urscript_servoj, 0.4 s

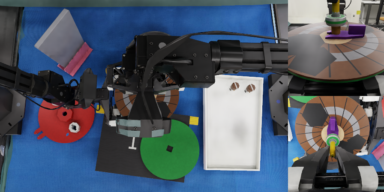R joints 0 23 -26 -1 92 -92, 1 -1 232, 0 0 -100, 0 100 0, 9. L joints 0 21 50 -1 -78 0, 0 2 136, 1 -100 0, -100 -1 1, 30. Camera -141 -7 792, 21 2 -98, 1 -100 -2
servoj([-0.0007, 0.4082, -0.4494, -0.0138, 1.6089, -1.6054]) # right
rq_move(222) # right
servoj([0.0037, 0.3623, 0.8812, -0.0193, -1.3558, 0.0080]) # left
rq_move(142) # left

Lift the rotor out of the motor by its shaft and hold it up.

rq_move(255) # right
servoj([0.0003, 0.3643, 0.8806, -0.0192, -1.3661, 0.0067]) # left
rq_move(255) # left
